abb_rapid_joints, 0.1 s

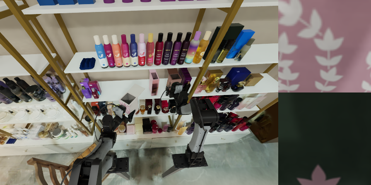R joints -1 112 46 65 -6 0, 514 -240 59, 100 9 -2, 9 -100 0, 98. L joints -6 59 12 46 34 0, 297 127 102, 77 -63 -2, -63 -77 2, 83. Camera -124 72 735, 66 -3 -75, -6 -100 -2
T_ROB_R: MoveAbsJ [-1.0,111.6,45.9,64.9,-6.1,-0.2], vmax, fine, tool0;
T_ROB_R: g_MoveTo 97.8;
T_ROB_L: MoveAbsJ [-5.7,58.8,11.8,45.6,33.8,-0.3], vmax, fine, tool0;
T_ROB_L: g_MoveTo 83.1;

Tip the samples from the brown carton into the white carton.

T_ROB_R: g_MoveTo 98.1;
T_ROB_L: g_MoveTo 69.5;
